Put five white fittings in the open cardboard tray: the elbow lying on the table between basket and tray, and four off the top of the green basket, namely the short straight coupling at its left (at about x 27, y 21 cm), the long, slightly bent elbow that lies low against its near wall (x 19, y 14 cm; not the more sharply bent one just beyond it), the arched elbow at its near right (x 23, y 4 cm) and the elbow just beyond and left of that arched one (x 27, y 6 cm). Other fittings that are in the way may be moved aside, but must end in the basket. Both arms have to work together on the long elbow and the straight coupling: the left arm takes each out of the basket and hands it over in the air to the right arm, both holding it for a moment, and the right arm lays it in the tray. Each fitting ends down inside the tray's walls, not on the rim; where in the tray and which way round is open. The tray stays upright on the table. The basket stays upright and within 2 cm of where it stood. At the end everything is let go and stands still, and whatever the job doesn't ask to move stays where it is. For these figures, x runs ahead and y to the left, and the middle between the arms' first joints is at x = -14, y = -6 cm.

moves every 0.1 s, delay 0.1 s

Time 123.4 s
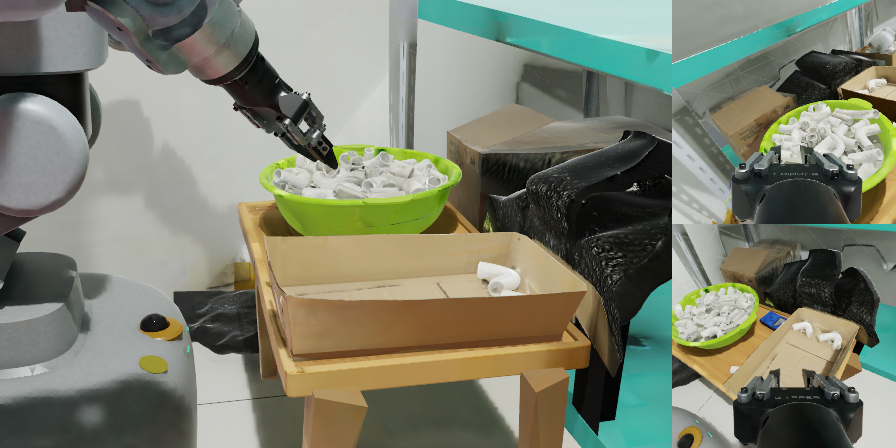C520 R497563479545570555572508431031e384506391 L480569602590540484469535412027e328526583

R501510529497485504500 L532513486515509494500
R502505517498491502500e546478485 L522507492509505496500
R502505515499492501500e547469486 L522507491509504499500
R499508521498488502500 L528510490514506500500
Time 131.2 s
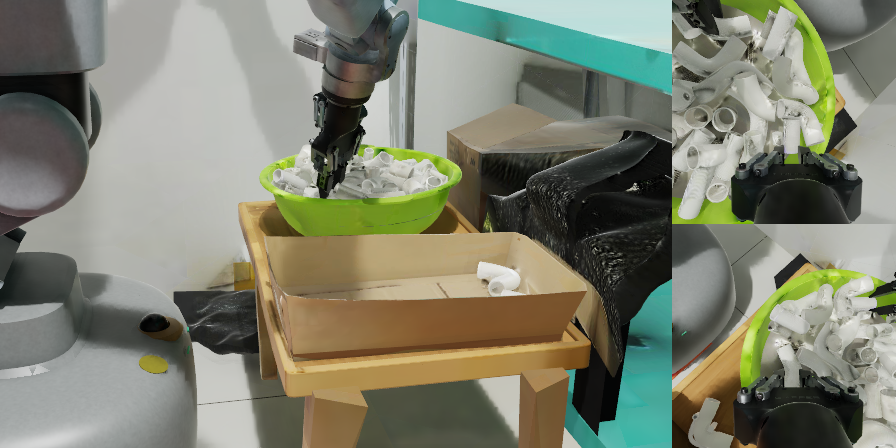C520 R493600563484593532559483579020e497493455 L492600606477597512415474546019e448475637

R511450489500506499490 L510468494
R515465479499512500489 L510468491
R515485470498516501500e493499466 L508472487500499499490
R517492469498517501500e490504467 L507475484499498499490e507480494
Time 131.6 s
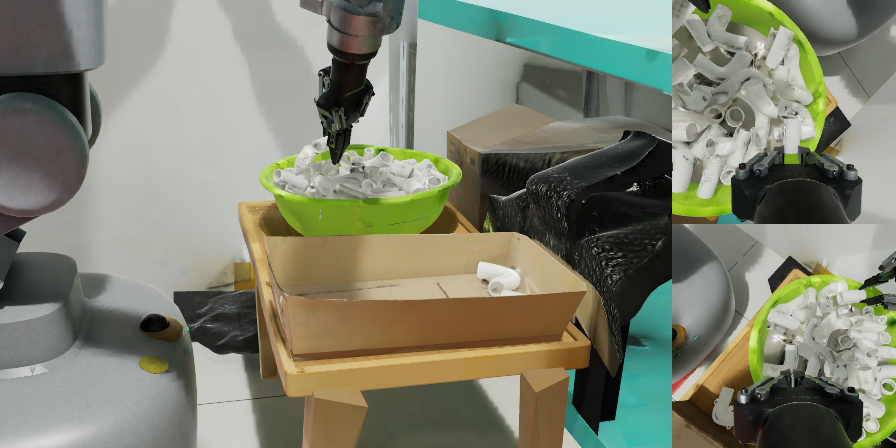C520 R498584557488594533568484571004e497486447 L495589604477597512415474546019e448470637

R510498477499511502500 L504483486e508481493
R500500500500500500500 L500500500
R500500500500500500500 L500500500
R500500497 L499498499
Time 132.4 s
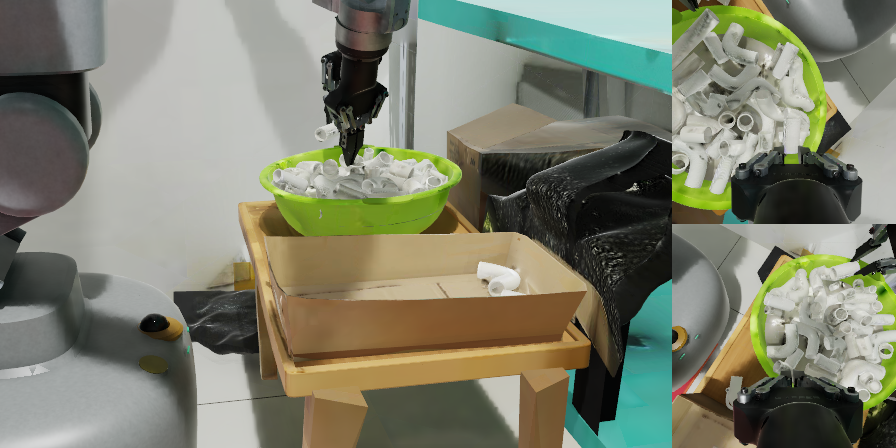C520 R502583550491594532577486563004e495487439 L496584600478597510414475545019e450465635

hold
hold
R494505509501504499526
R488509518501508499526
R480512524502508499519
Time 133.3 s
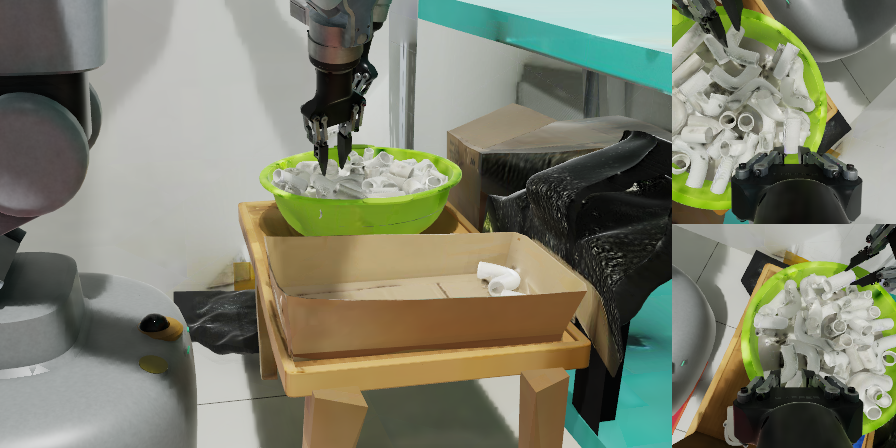C520 R496589559498593536584483551029e495495445 L496583600478597510414475545019e450465635

R499512505e504494509
R501510503
R502509504
R499510504
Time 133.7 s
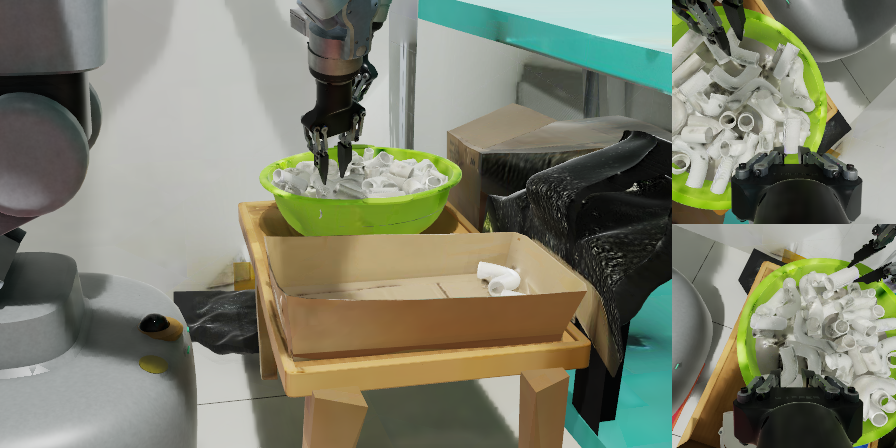C520 R496593561497593536584483551029e495495447 L496583600478597510414475545019e450465635

R499507502
R500506502e504492506
R500506503e505490508
R502506502
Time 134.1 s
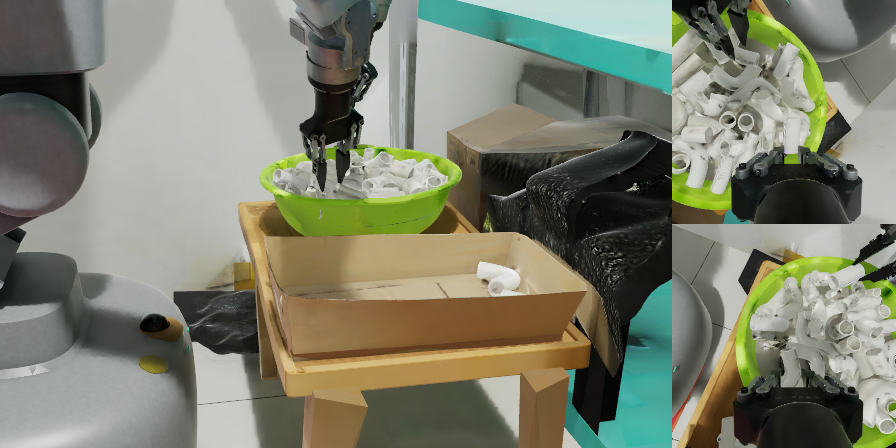C520 R496596562497593536584483551029e496495449 L496583600478597510414475545019e450465635

R501506502
R500506503
R499505502e503493506
R500502502e503492505
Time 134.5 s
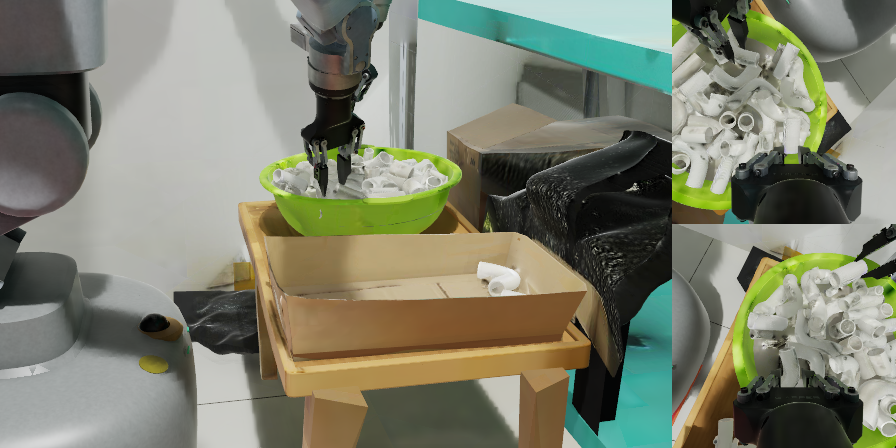C520 R496598563497593536584483551029e496494451 L496583600478597510414475545019e450465635

hold
hold
hold
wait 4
R499500500500500500478
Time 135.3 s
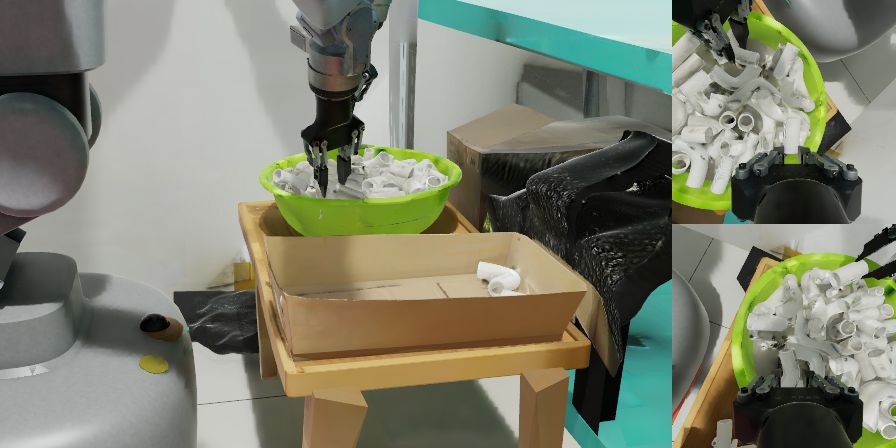C520 R496598563497593536584483551029e497492452 L496583600478597510414475545019e450465635

R499500500500500500478
R500500500500500500485
R500500500500500500489
R500500500500500500489
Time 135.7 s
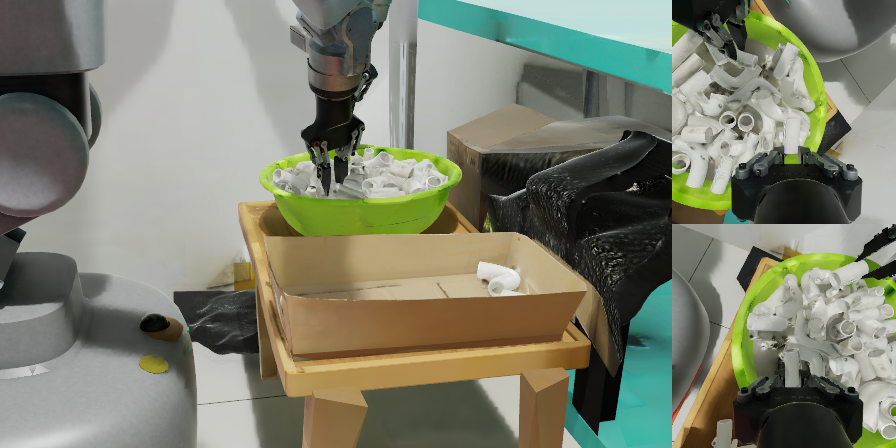C520 R496598563497593536584483551018e497492452 L496583600478597510414475545019e450465635

R500500500500500500489
R501486497 L500498493499498500490
R502471495 L501496485498497500490
R505461495 L502495481498497500490
R503475498 L501497489e508491492
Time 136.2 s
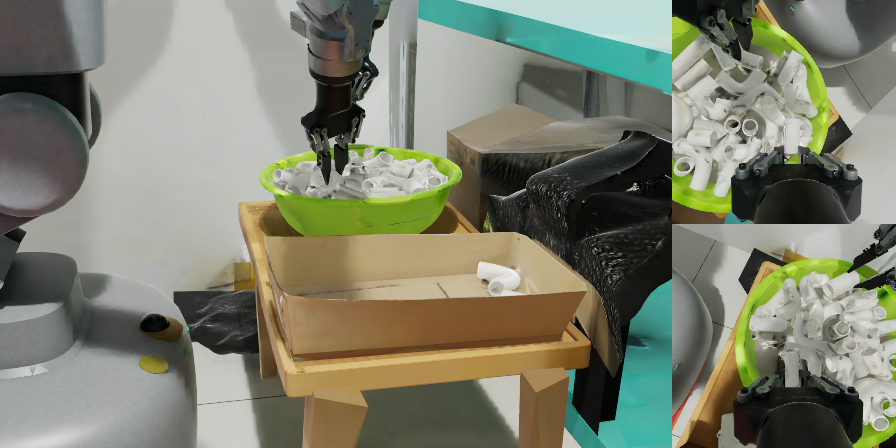C520 R496591562497594535584483551018e498488450 L496582596477597508413476542019e450464635

R508485487500505501490e501481489 L500497488499497501490e508489491
R513488474499511502490e499480480 L501495486500496501490
R519488473498511500490 L503495484499497500490
R515493473498510501490 L503495484499497500490
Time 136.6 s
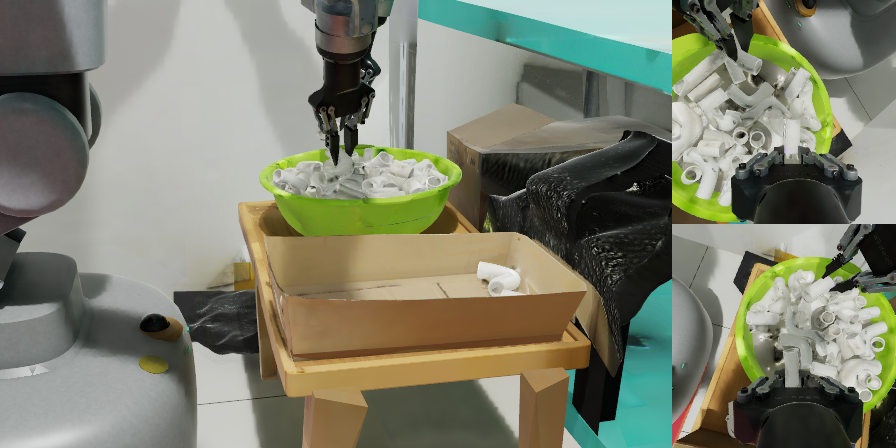C520 R500584555499594535589485543018e498481444 L497581590476597505411476539019e453462632

R516498470498510501490 L502495484499496500490
R521500465498511501490 L502495482499496500490
R512500478499507501490 L501497489e506491493
R512500478499508501490e497484490 L500498488499498500490e506490492
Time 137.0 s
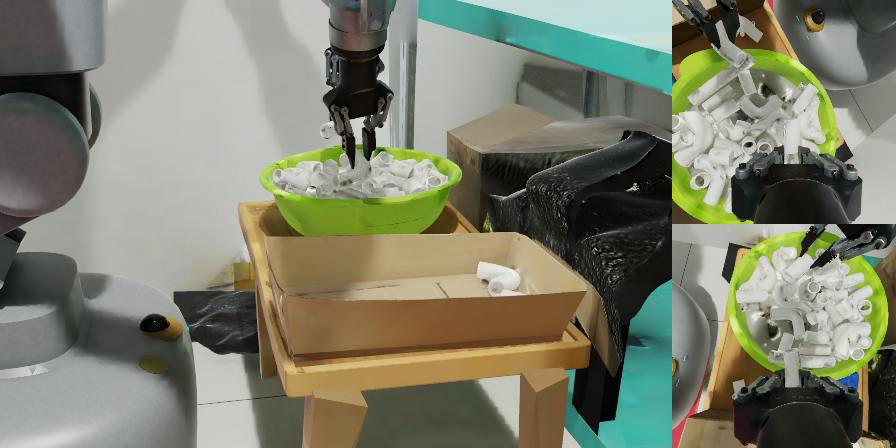C520 R507583544502595533594487531018e496474437 L497578583476597503409476534019e455461630

R514499473499510501490e496482487 L501497487499498500490
R522499465498511501490 L501496483499497500490
R513500478499507501490 L501497489
R512500479499508501490 L501498488499498500490
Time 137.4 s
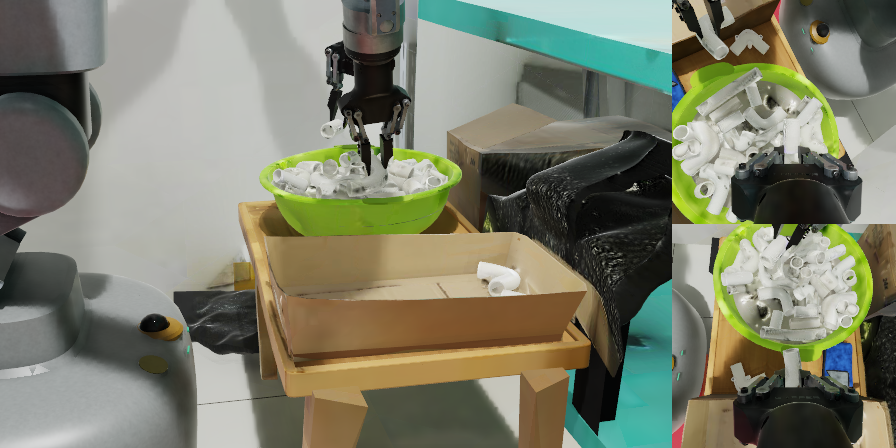C520 R512583534505595531598489519018e494469431 L498577578475597500408476531019e457459627

R515500473499510501490e495485489 L501498485498496501490
R520500465498512501490e493483486 L502498481498496500490e507496491
R514499477498507501490 L501500489e506494492
R514499478499507501490 L501499490500498500490
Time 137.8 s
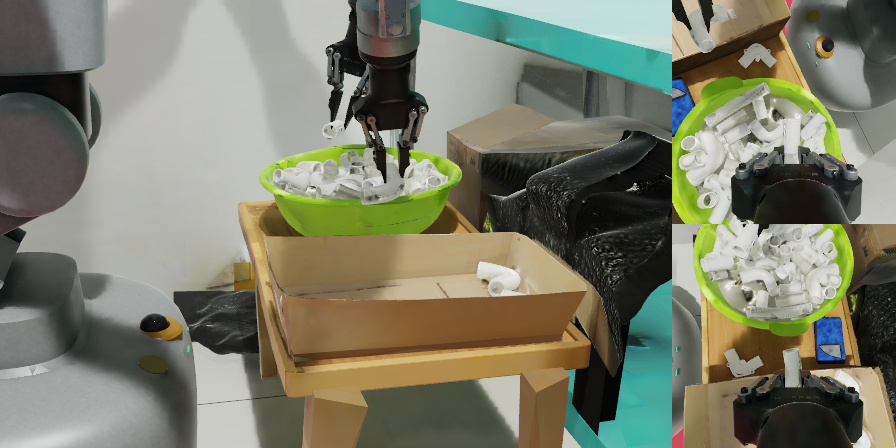C520 R518583524506596528599491507018e492465427 L498576571475597497407477527019e459459625

R516500473499510501490 L502500486499497501490
R521500465498513501490e493486489 L503500482498497500490
R513500478499508501490e498481499 L501501489
R516500478498507500490 L500501488499497500490
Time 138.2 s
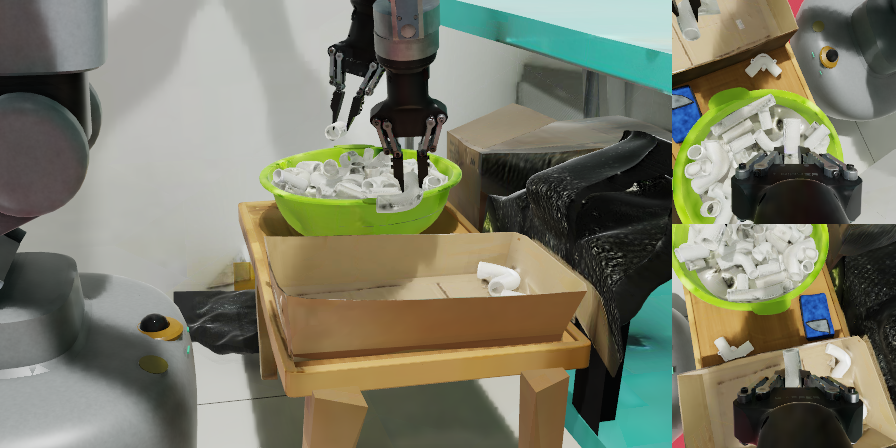C520 R524583513508596525600493493018e489463422 L499575566475597494406477524019e461458622

R517503473498510501490 L500502483499496501490e507498491
R521504466498513501490 L501502480499497501490e508498489
R513503478499508501490e498488499 L502502491
R511511482500503501490e502488507 L502502490499497500490
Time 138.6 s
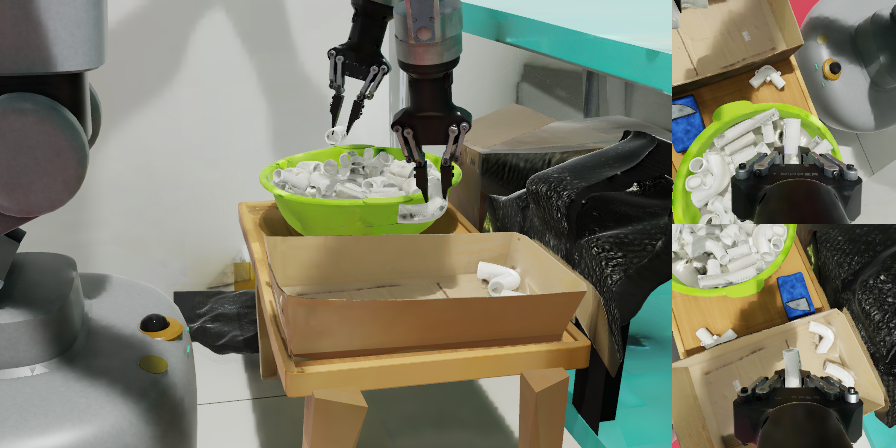C520 R530584504510597522598495481018e488460420 L499575560474596492405476521019e463458620

R517517479 L501502485498496500490
R520522471499503500490 L501503481498496500490
R512514482 L501502488e505497492
R509519487e506499511 L501503488499498500490e506496490
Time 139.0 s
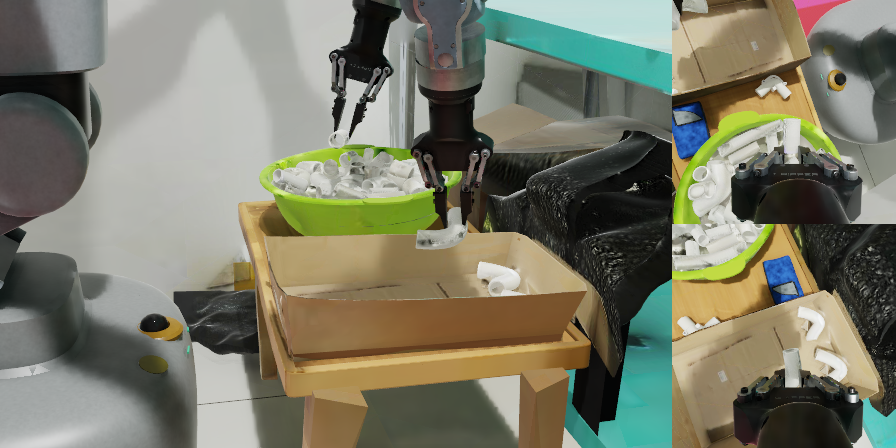C520 R535590496510597522598495479018e489459422 L499576554475596489404477516019e464459619

R509527489e509503516 L503502487500497500490
R511532483 L502502485499496500490
R508522488 L501502489
R503519495 L500502491499498501490e504497492
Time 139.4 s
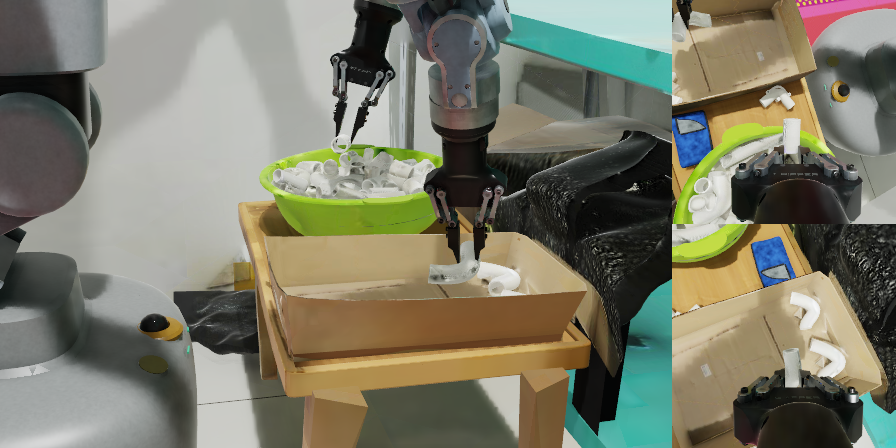C520 R539600492510597522597495478018e491462426 L500576548475596487403477512019e466459615

R502518499 L500502490e505494490
R501519499 L503502493500499500490
R502515499 L502501495
R501511499e504503509 L502502496500498499490
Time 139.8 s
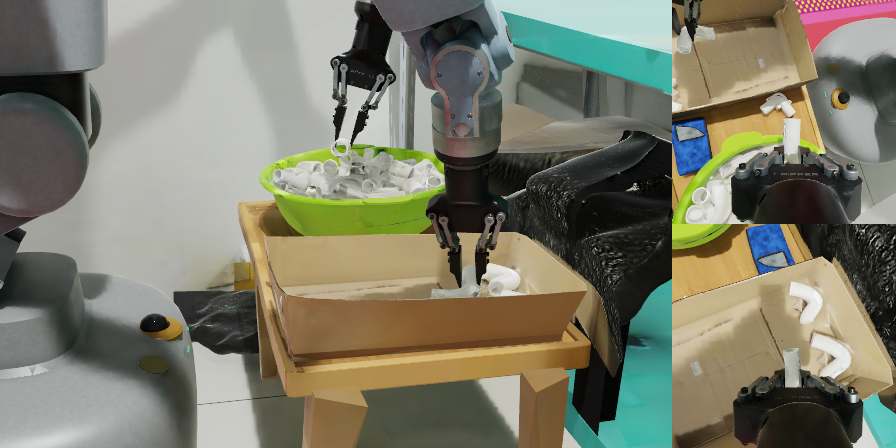C520 R539608491510597522597495478018e493466428 L500576544475596485403476511019e468457612

R501509500e504501508 L501502495e503492493
R501507498 L499502496e503490491
R502506499 L500501499
R500507499 L501501499500499500490
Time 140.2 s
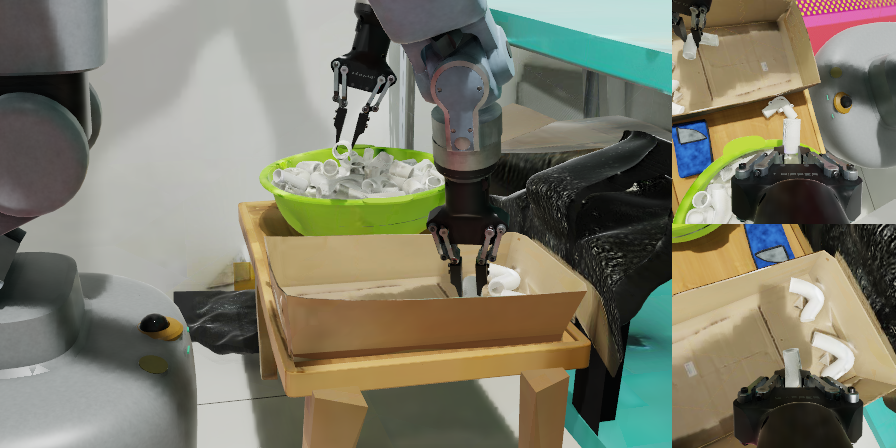C520 R539610491510597522597495478018e494467430 L500577543476596485403477509019e469456610

R500507500 L500501498
R501506500 L501501498e502493493
R501504500 L500501498e503491492
L502501501
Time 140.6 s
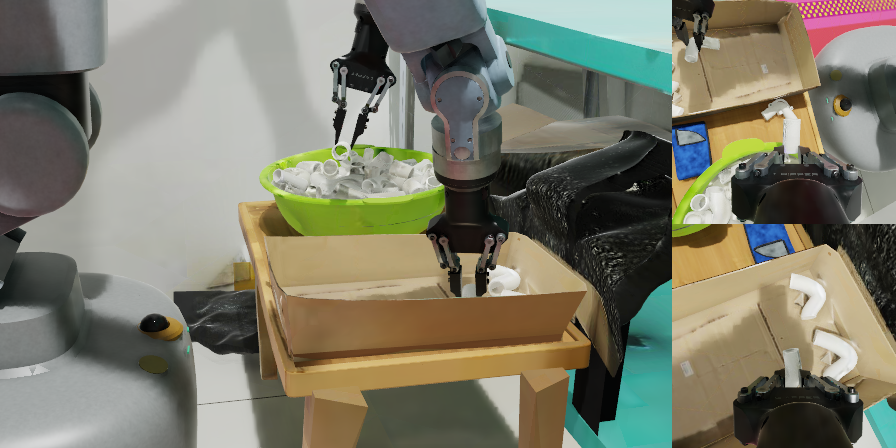C520 R539613491510597522597495478018e494469431 L500577541475596484403476508019e469454609

L502501502
hold
hold
hold
R500499500500500500522
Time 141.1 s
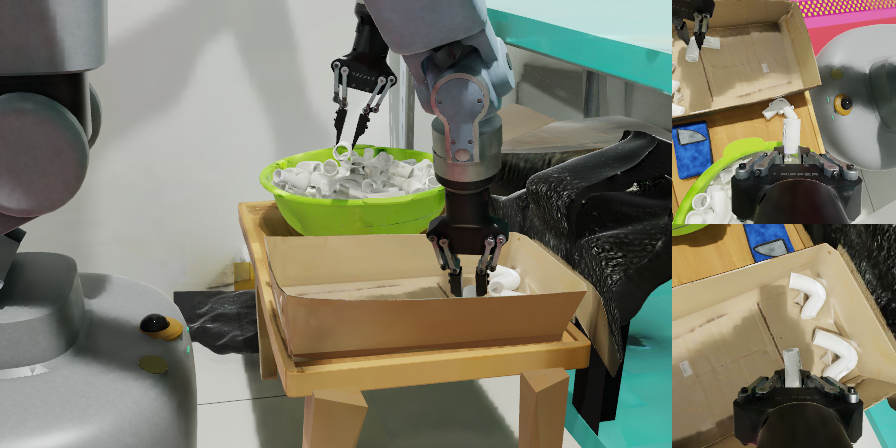C520 R539613491510597522597495478018e494469431 L500577542475596484403477508019e470453608

R500499500500500500522
R500495500500500500518
R500492500500500500506
R501471499501498498500
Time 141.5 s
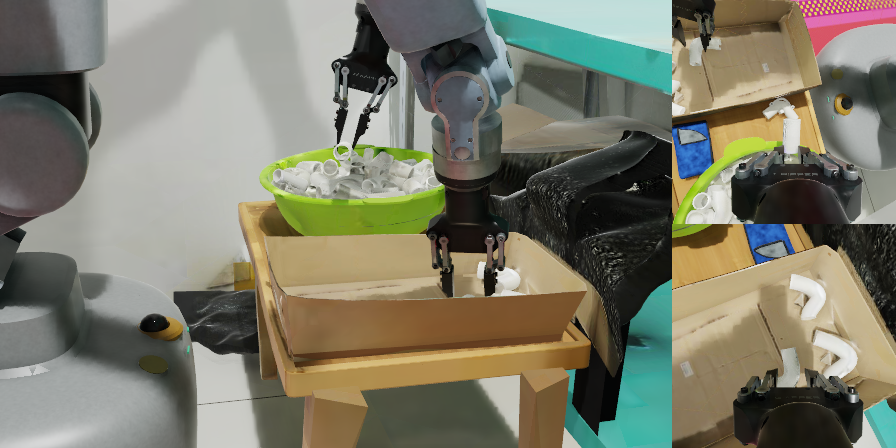C520 R540611491510597522598495478039e493466429 L501577542476596484403477508019e470453608

R500451499501496496500
R498441503502496495500
R491442508503495495500
R479453517502495495500
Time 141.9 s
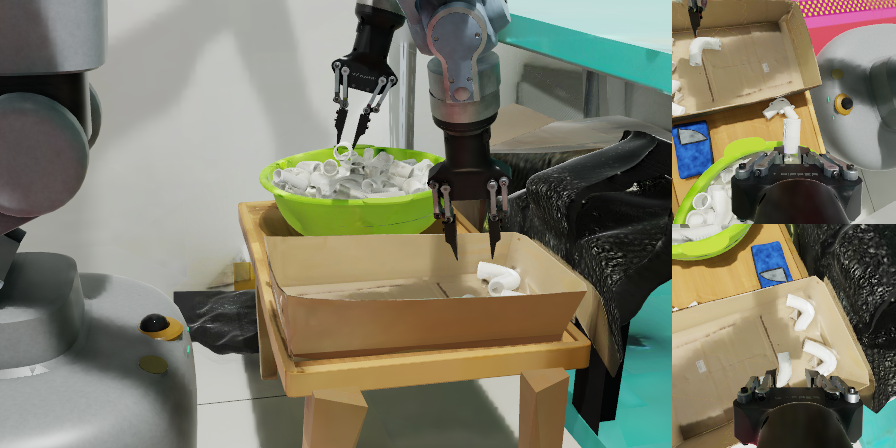C520 R540593492514596524598490483039e489456424 L501577542476596484403477508019e470453608

R469461527502495495500
R464474532502495496500
R469482527502496497500
R470486525502496498500
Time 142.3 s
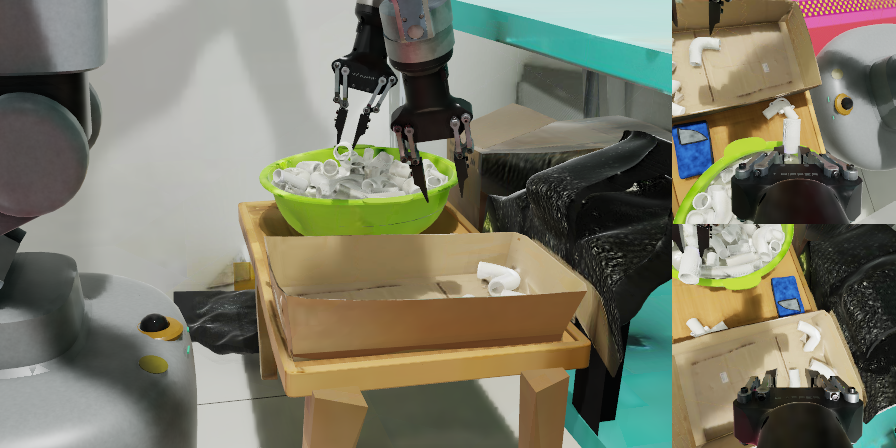C520 R530580501520594528598483488039e485448419 L501577542476596484403477508019e470453608

R481490515501498499500e501486508
R481490516501498498500e502483512
R479488518500497497500
R471487524501496498500
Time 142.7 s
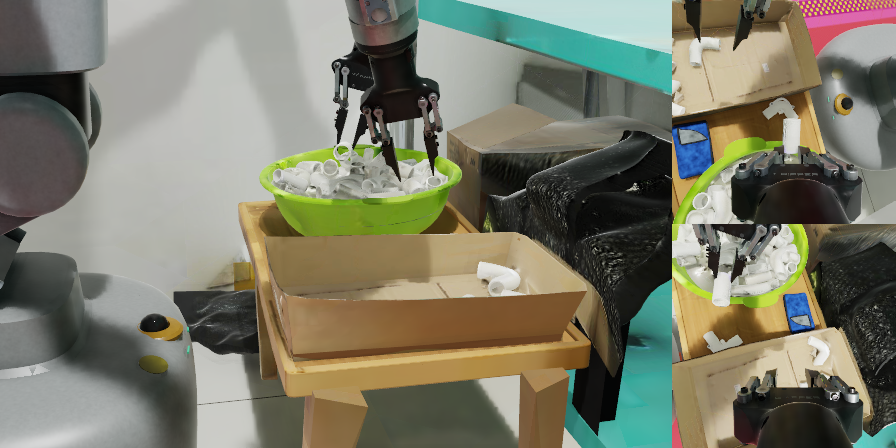C520 R522575509522593530597479491039e485444421 L501577542476596484403477508019e470453608

R481491516501497498500
R481491516501497498500e502484515
R478488519501497497500e503479521
R473485523501496497500
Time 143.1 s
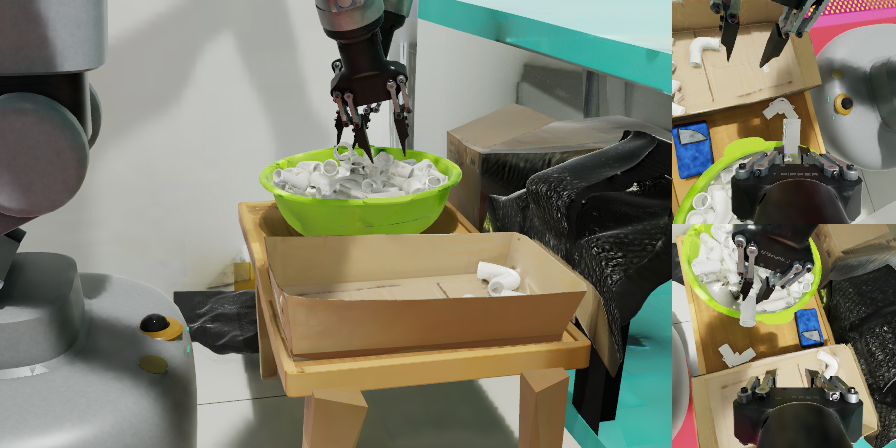C520 R514571516525591532597476494039e485441425 L501577542476596484403477508019e470453608

R480492513
R481492516500497498500e503487518
R479490520500497497500e504484526
R473488525501495497500
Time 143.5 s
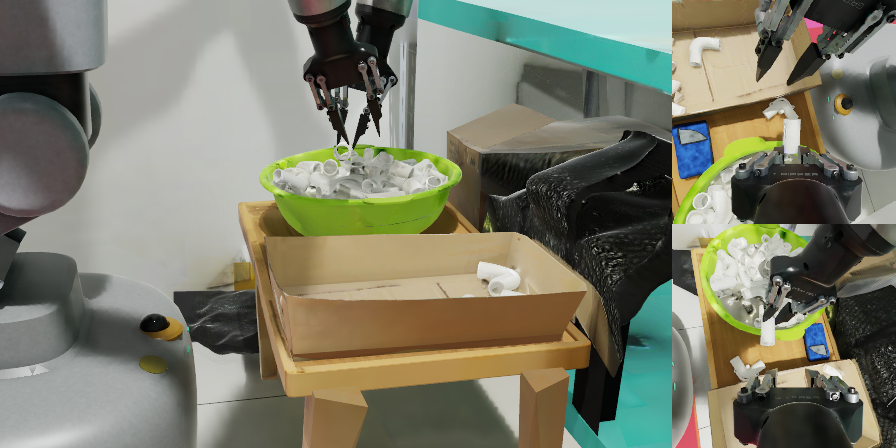C520 R505566525527590534596472497039e487435433 L501577542476596484403477508019e470453608

R482492515501497498500
R490506515e508498525
R496517516e512503533
R498518515500499499500
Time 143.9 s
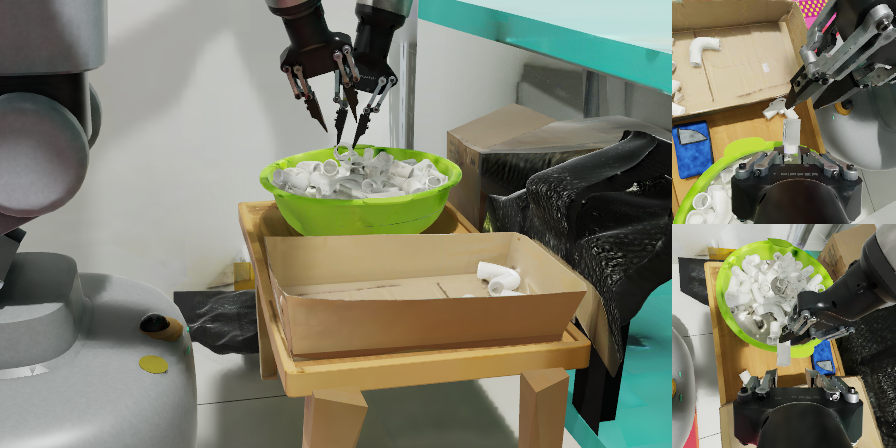C520 R500566532528589536596470499039e489434440 L501577542476596484403477508019e470453608

R500510508
R501510505
R503511505e504502515
R503512504e504502515
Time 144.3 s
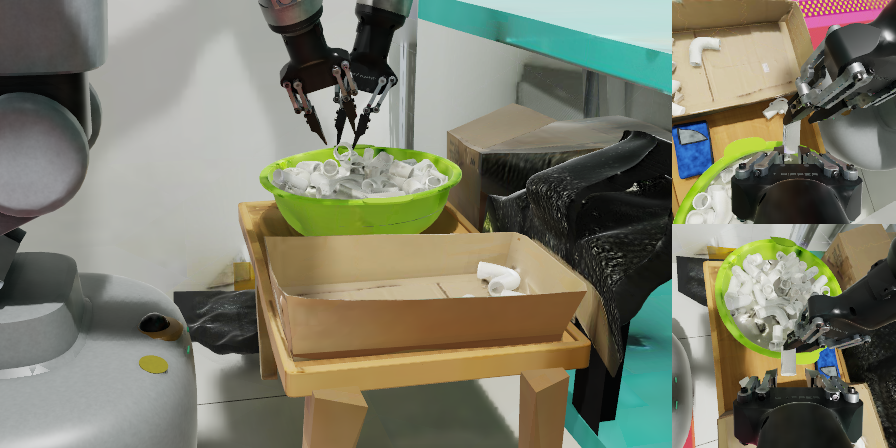C520 R500571535528589537595470499039e493437447 L501577542476596484403477508019e470453608

R504509502
R504508501
R502507502
R502506501
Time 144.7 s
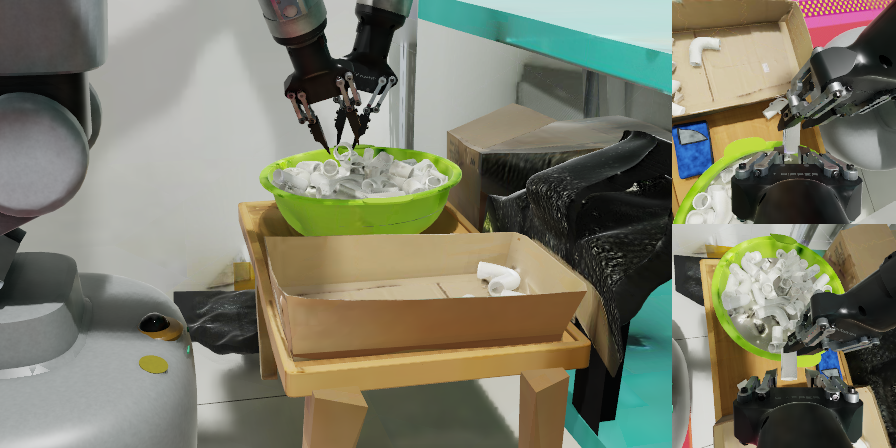C520 R501574537528589537595470499039e494438452 L501577542476596484403477508019e470453608

R502506501
R502506501
R501505501
R501502500
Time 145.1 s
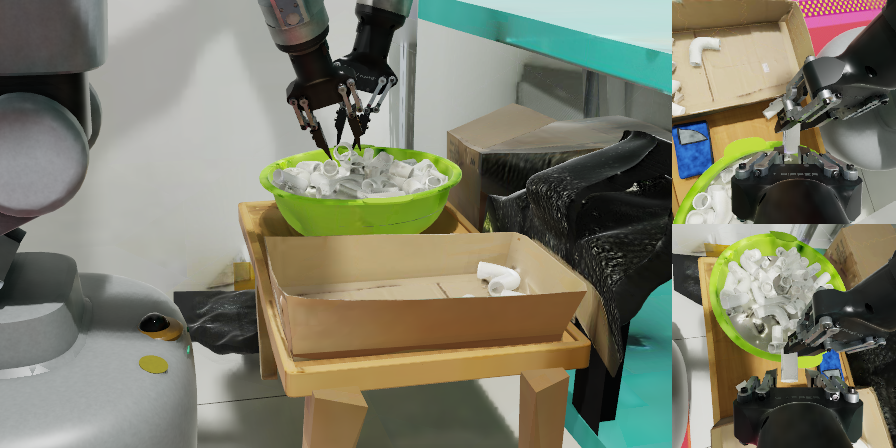C520 R502576537528589537595470499039e495440453 L501577542476596484403477508019e470453608

hold
hold
hold
R499501500500500500467
R498501500500500500467
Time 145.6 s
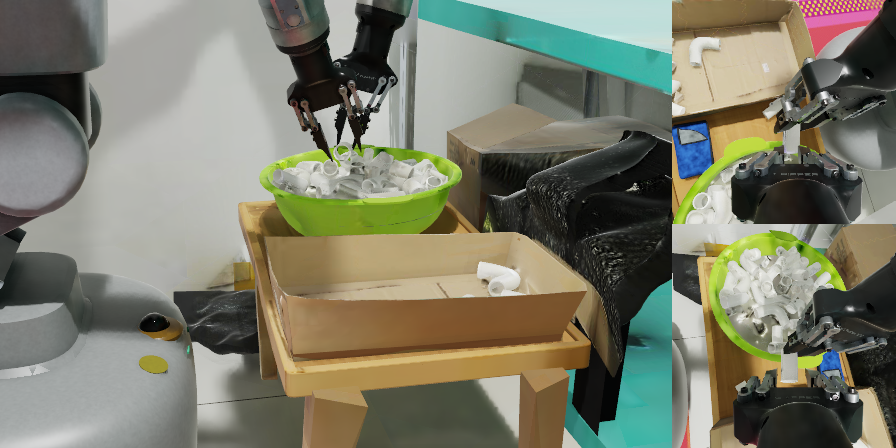C520 R502577538528589537595470499035e495440453 L501577542476596484403477508019e470453608

R498501500500500500477
R500500500500500500488
R500500500500500500488
R499500500500500500488
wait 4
L499499500500500500514
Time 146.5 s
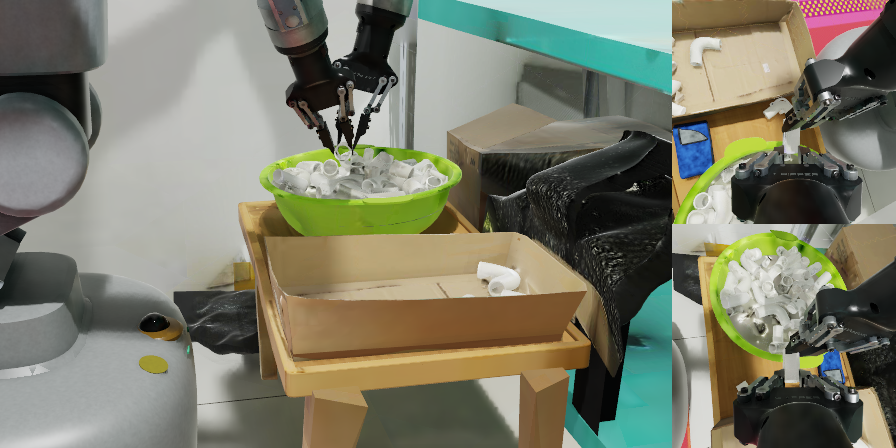C520 R501577537528589537595470499019e495440453 L501577542476596484403477508019e470453608

L500499500500500500510
R501500485502497503490 L499491510500500498508
R502501470503494507490 L499483520501500496500
R506501458503494508490 L499478525502500495500e484470513
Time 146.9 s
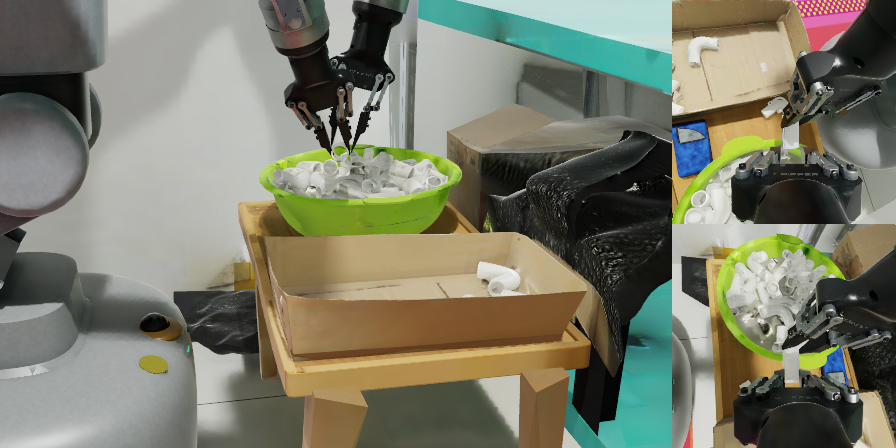C520 R500577535524589540596473503019e494440449 L500575544477596484403478509028e468451610

R506500474502497505490e489499465 L498485515502501497500e490475503
R510506475502498505490e491506469 L491496517502501497500
R509511474505494507490 L484504522501500496500
R516515464504495507490 L479506528502500496500
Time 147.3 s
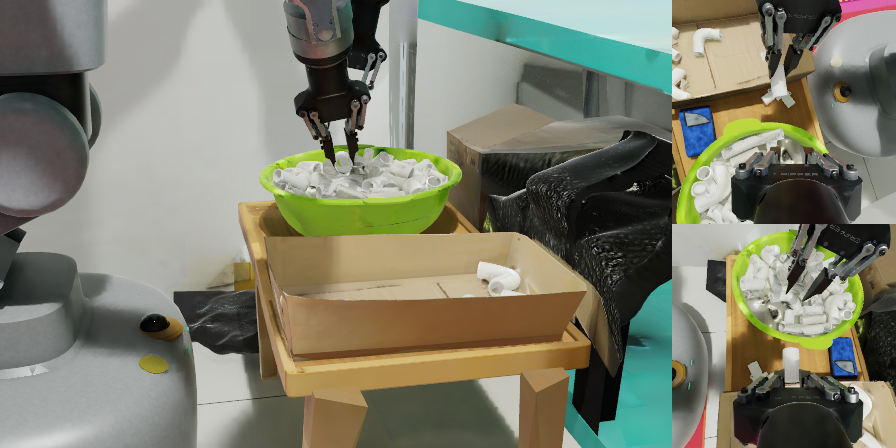C520 R501578524511588545598482510019e490439435 L498571552482597487402483509028e463444614

R512511475502498505490 L485503518e489487507
R511516480501498504490 L485503517501501498500e490486505
R508523481503496505490 L484504522501501497500
R512530474502496505490e503528487 L478506527502501497500
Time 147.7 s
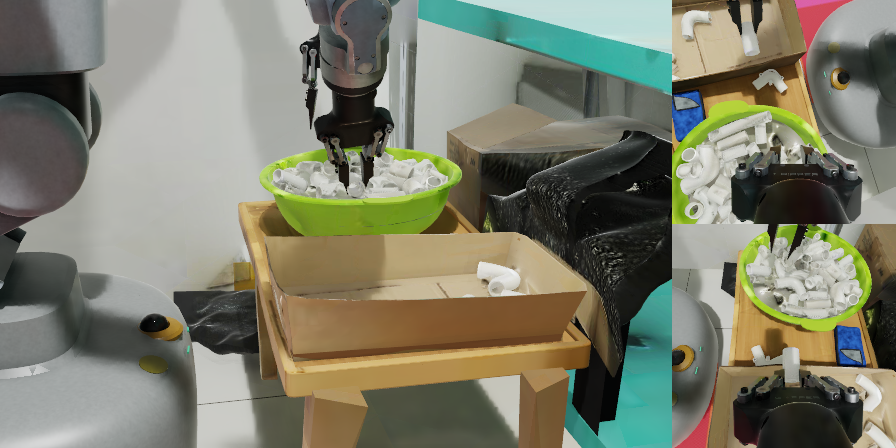C520 R505584515501587550598490516019e488442429 L491573560486598489401487509028e458440620

R510520482501498503490e501520489 L485503516
R508522491 L486505515501500497500
R504529496 L486508521501500496500e487492509
R501536493 L480510524501500497500e486491509
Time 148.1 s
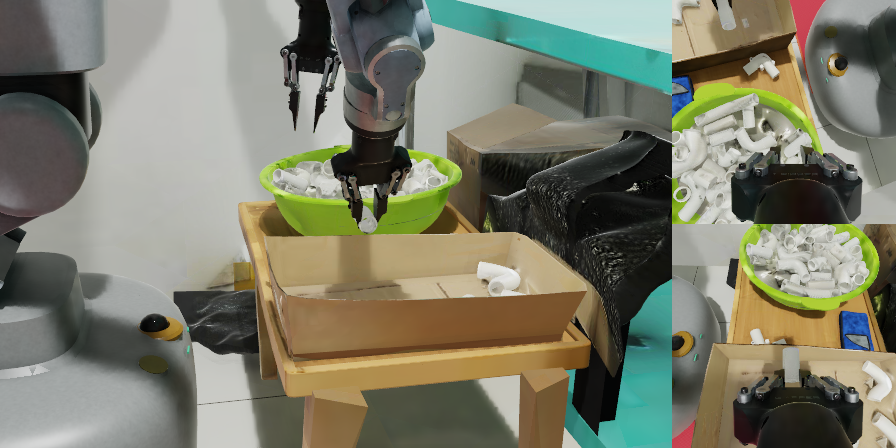C520 R508594509496586551598493518019e490451427 L485576568490599491401491509028e452439625

R501525495 L487506516
R502520497e502519498 L491509511
R502518498e501519497 L496512507501500499500
R501518497 L495514507
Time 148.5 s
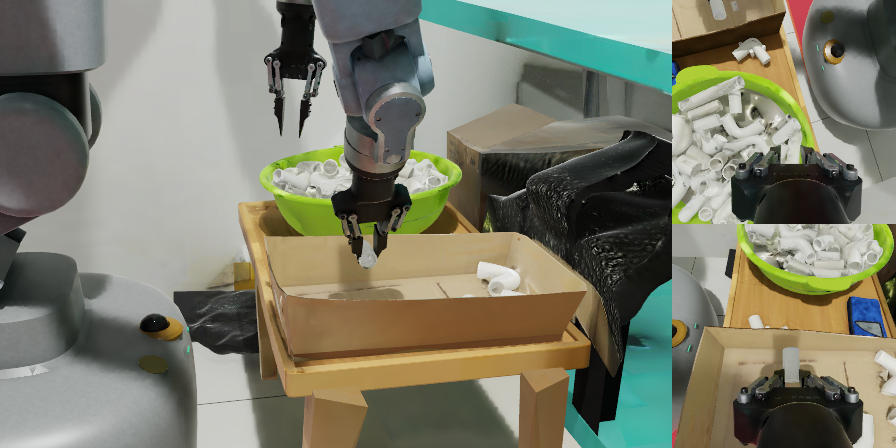C520 R508604507496586551598493519019e492459429 L480580575492599492401493509028e449437628

R502515497 L495512505
R502512499 L496510504e504498495
R501509499 L497508503e504496494
R501507499 L499505504
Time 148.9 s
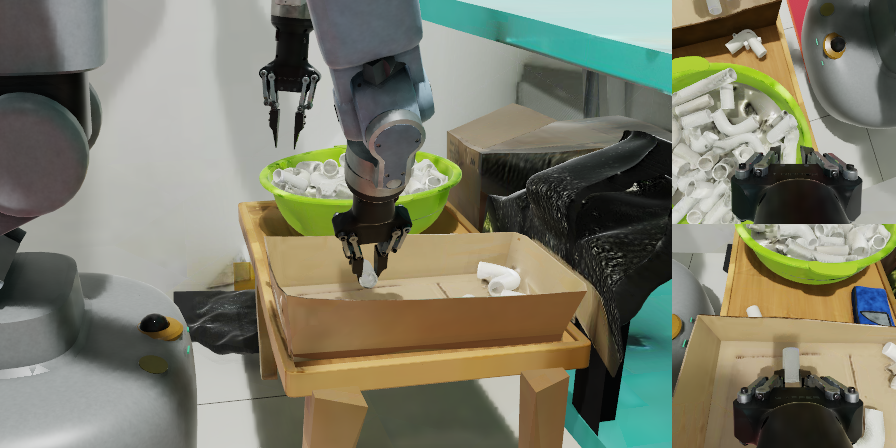C520 R508610506496586551598493518019e493464429 L478585577492599493401493509028e450439627

R501506500 L501503503
R501506500 L501504502
R501506500 L499505502
R501506499 L499505502e503497495
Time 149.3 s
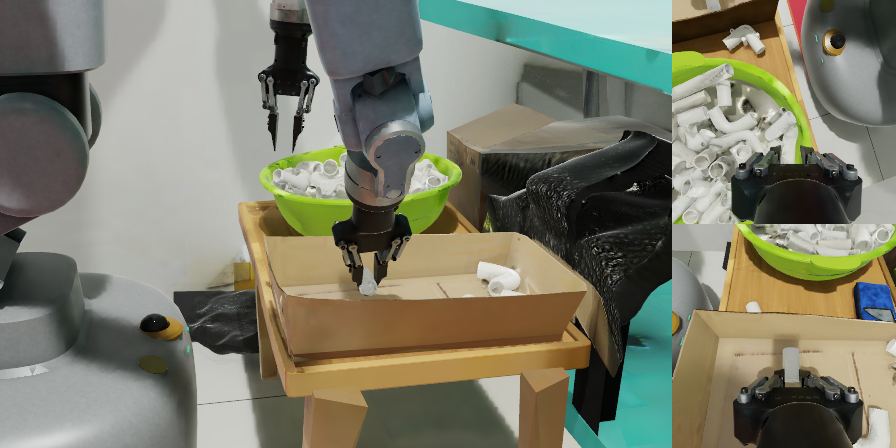C520 R508612506496586551598493518019e493466430 L477586578492599493401493509028e451439627

R501504500 L500503502e503495494
L501501502
L503499501
L503499499
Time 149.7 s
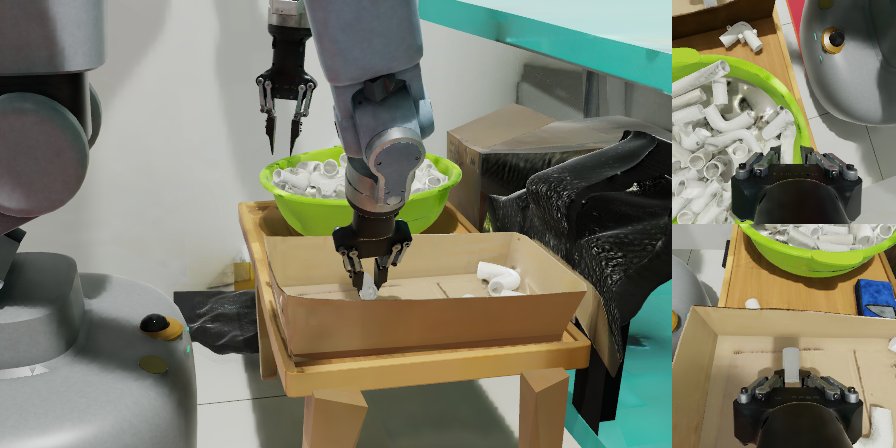C520 R508614506496586551598493518019e494468430 L476588578492599493401493509028e452438625

L503499499
L502499499
L502499499
hold
hold
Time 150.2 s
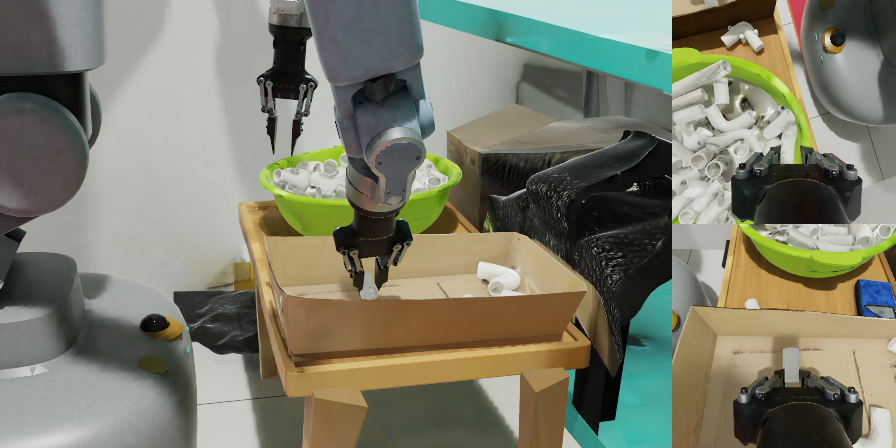C520 R508614506496586551598493518019e494468430 L477587578492599493401493509028e452438625

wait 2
R500499500500500500522 L500503499
R500499500500500500522 L501506499
R500496500500500500518 L499509499
R500492500500500500506 L499510498
